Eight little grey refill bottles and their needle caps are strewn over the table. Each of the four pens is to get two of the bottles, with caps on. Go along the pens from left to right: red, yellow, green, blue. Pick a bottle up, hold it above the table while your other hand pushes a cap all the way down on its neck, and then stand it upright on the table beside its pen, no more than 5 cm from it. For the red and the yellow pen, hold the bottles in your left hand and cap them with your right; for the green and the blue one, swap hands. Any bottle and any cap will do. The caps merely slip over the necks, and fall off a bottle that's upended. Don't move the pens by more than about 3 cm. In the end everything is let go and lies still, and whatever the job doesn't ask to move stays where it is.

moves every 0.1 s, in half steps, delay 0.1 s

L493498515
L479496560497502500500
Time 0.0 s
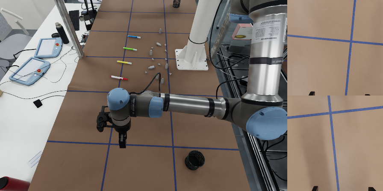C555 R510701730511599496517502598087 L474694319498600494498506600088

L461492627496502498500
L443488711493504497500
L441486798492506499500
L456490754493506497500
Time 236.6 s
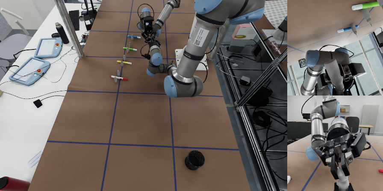C555 R514713531512533406401500488019 L515703535491512599407464496015

L489510498505490452490
L490510497504490448490
L490512497505488445490
L496510498503490453490
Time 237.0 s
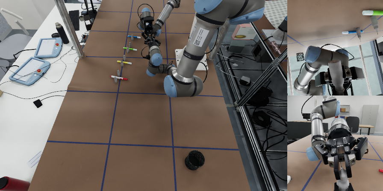C555 R514713531512533406401500488019 L514703535489512599402482492015

L498510497503492463490
L500508497501496474490
L500506497501498484490
L502506499501498492490
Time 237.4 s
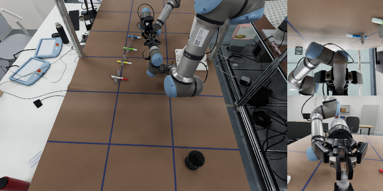C555 R515713531512533406401500487019 L514704534488512599401499488015

L502506499
L502506499
L502504499
L500504500
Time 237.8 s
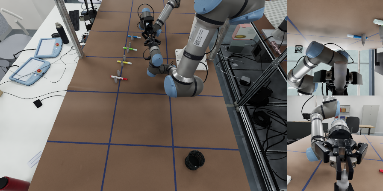C555 R515713531512533406401500487019 L514704534488512599401501488015

L500504500
L500504500
L500504500
L500504500
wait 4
L502502499
L502504499
L502506499
L502506499
L502506499
L502504499
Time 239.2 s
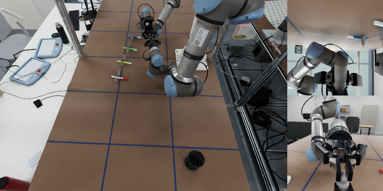C555 R515713531512533406401500487019 L514705534488512599401501487015

L502504499500500500525
L502502499498500501525
L500502500497502500525
L500500500497502500525
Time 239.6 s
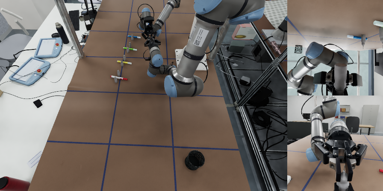C555 R515713531512533406401500487019 L514705534487512599401501487019

L501490494500502500517
L501480487
L500472483
L500468480
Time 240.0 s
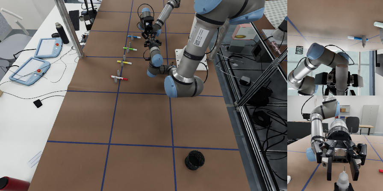C555 R514713531512533406401500487019 L514705533488513599401502488040

L499464481
L498462484
R495496506506514498490 L499468488
R491492514512526496490 L498476494
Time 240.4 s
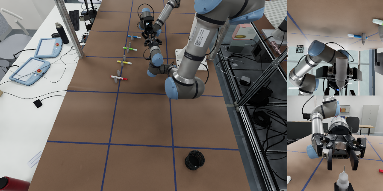C555 R514713531512533406401500488019 L515701531488512599401502488040

R488488521517538493490 L499484496
R489486525519544492490 L499490498
R491490521515538494490 L499494498
R491490521515538494490 L497496500
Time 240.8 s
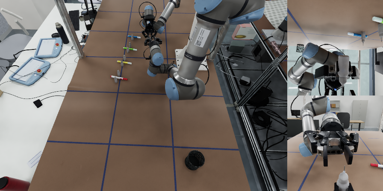C555 R513711533500538407400502501019 L515699531488512599401502488040

R491490521514536495490 L497496500
R492490520514534495490
R492490520511534495490
R493490517511532495490
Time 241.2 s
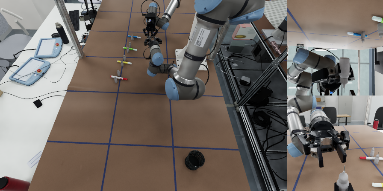C555 R511710535487543411401504517019 L515699531488512599401501488040

R493492517509530496490
R493492515508528497490
R493494515508526497490
R495494514506524498490
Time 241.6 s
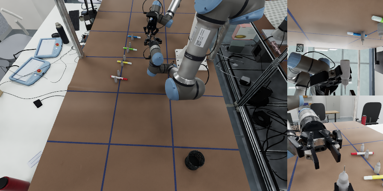C555 R510708537476547415404505529019 L514699531488512599401501488040

R497494512506522498490
R497496512506520498490
R497496510505518496490
R497496510503516498490
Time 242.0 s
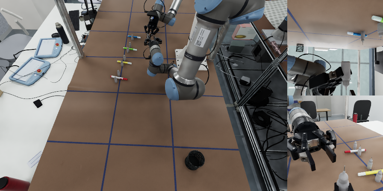C555 R510707539469549419408505538019 L514698531488512599401501488040

R497498507503514498490
R497498507503512498490
R497498507502512499490
R500498507503512500490
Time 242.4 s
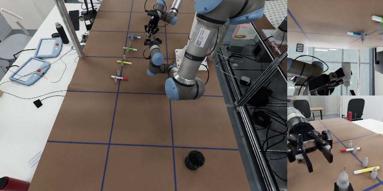C555 R509707540464550421410505544019 L514698531488512599401501488040

R500498507503512500490
R500498507503512500490
R497498507503514498490
R497498507503514498490
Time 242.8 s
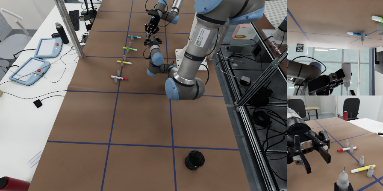C555 R509706541460551424413504548019 L514699531488512599401501488040

R497498507503514498490
R497498507502512499490
R499498506502510499490
R501500504502506499490
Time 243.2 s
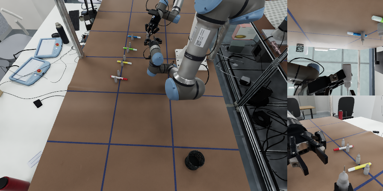C555 R508706541456552427416504553019 L514699531488512599401501488040

hold
hold
hold
hold
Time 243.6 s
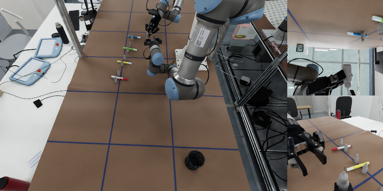C555 R508706542455553428417504555019 L514699531488512599401501488040

R491514511502506499490
R464546546503522498490
R425590601505546494490
R387636668509572491490
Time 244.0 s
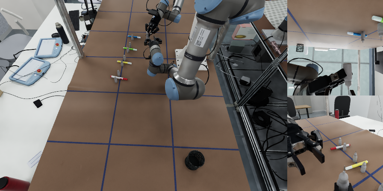C555 R507707544453553430419505558019 L514699531488512599401501488040

R401618650508562494490
R384634702508578497490
R413598656506558501490
R402608706505572506490
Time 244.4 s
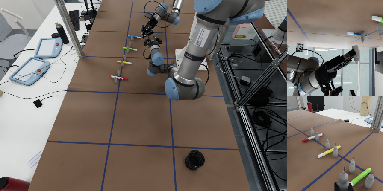C555 R494722562437557447438505578019 L514699531488512599401501488040

R398608746504580512490
R417586707503566510490
R421578726502566516490
R435560714501560519490
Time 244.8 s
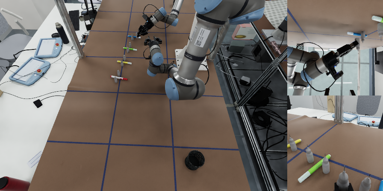C555 R483735587423556469464502593019 L514699531488512599401501488040

R449544682501548519490
R464528632501534514490
R478516582500520510490
R488508545499512506490
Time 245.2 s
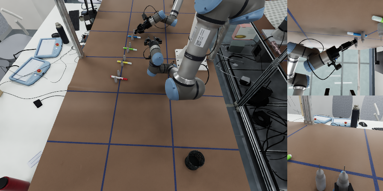C555 R477741609415550486484499599019 L514699531488512599401501488040

R493504525500506503490
R495502514
R496502508
R498500504
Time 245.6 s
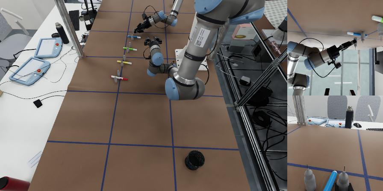C555 R476742612413549489487500599019 L514699531488512599401501488040

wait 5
R500504497
R500510497
R500516497
R500520497
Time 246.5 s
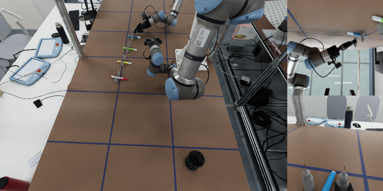C555 R476742613413549490488499599019 L514699531488512599401501488040

R500524497
R502524499
R502524499
R502522499
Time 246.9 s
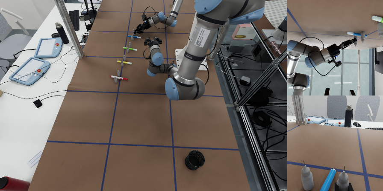C555 R475744613413549490488499599019 L514699531488512599401501488040

R503518498
R502514496
R502510496
R500508497
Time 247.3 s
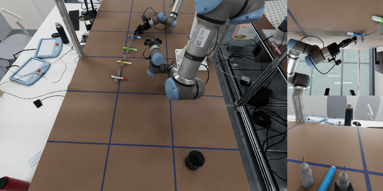C555 R476746613413549490488499599019 L514699531488512599401501488040

R500504497
R500504497
R502502499500500500515
R502502499500500500515
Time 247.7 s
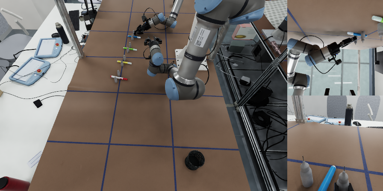C555 R475747613413548490488499599019 L514699531488512599401501488040

R502502499500500500515
R502502499500500500515
R502502499500500500514
hold
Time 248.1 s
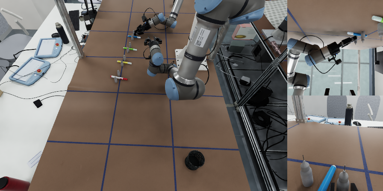C555 R476747613413549490488499599033 L514699531488512599401501488040

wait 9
R500494500
R500488500
R500482500
R501478502
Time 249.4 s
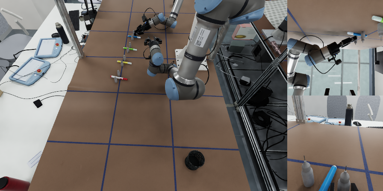C555 R476746613413548490488499599034 L514699531488512599401501488040

R500476503
R500474503
R500472503
R498472501
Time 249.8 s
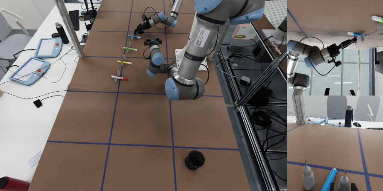C555 R476744613413548490488499599034 L514699531488512599401501488040

R498472501500500500513
R500472503500500500513
R500472503500500500513
R500472503500500500513
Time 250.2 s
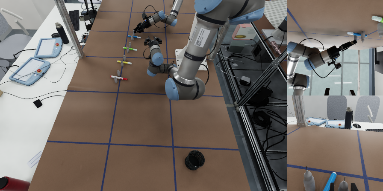C555 R476740613413548489488500599037 L514699531488512599401501488040

R500472503502500499507
R500474503
R510476503
R518478504
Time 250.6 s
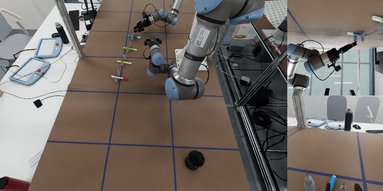C555 R476737613413548489488499599047 L514699531488512599401501488040

R525480504
R532482504
R535484504
R536484506
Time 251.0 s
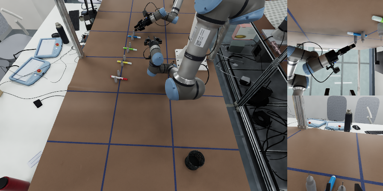C555 R478734613413549490488499599047 L514699531488512599401501488040

R536484506
R536482506
R536482506
R536482506
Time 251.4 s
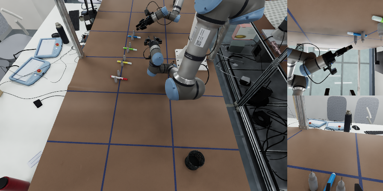C555 R482732614413549490488499599047 L515699531488512599401501488040

R536480506
R535480504
R535478504
R535478504
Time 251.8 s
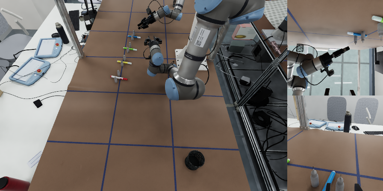C555 R487730614413549490488499599047 L515699531488512599401501488040

R532476504
R532474504
R528472505
R524468502
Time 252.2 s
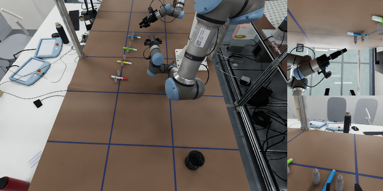C555 R491727615413549490488499599047 L515699531488512599401501488040

R517476503
R511484502
R507490503
R504496502
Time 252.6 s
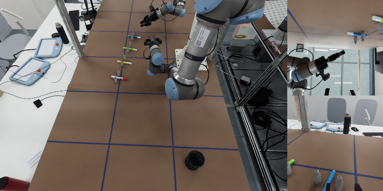C555 R493724615413549490488499599047 L515699531488512599401501488040

hold
hold
hold
hold
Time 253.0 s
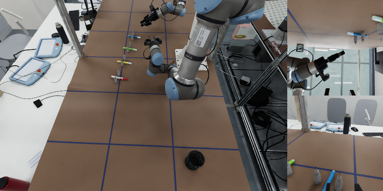C555 R493723615413549490488499599047 L515699531488512599401501488040

hold
hold
hold
hold
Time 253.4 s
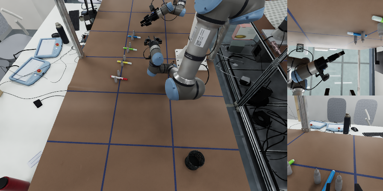C555 R493723615413549490488499599047 L515699531488512599401501488040

hold
hold
hold
hold
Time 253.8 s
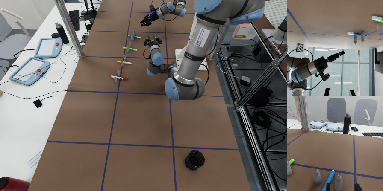C555 R493723615413549490488499599047 L515699531488512599401501488040

hold
hold
hold
hold
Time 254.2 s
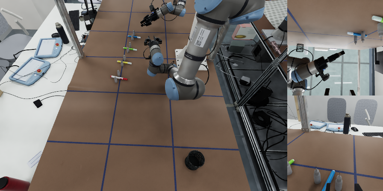C555 R493723615413549490488499599047 L515699531488512599401501488040

done
